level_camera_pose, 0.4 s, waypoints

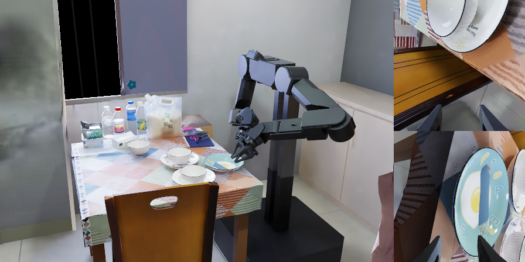R 230 720 1753, -38 63 -68, -51 -75 -41, 33. L 166 659 1460, -73 63 -28, 50 76 41, 33. Camera 796, 0 34 94, 100 0 0
R557680688462563432449425459033 L541665615427563472550576541033

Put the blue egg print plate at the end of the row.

R556683688461563433450424458033 L541664615428564473551575542034
